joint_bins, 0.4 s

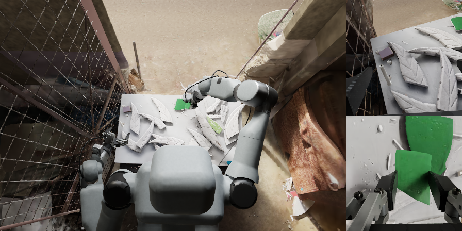R joints -138 -76 59 79 79 -14 -30, 501 -63 76, 1 21 -98, 100 -3 0, 40. L joints 119 -73 -70 -135 -25 28 35, 298 323 216, 78 -24 -58, -28 -96 2, 100. Camera 6 13 1389, 31 2 -95, 3 -100 -1

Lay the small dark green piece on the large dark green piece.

110 118 148 99 129 108 121 83 128 128 128 128 128 128 128 255
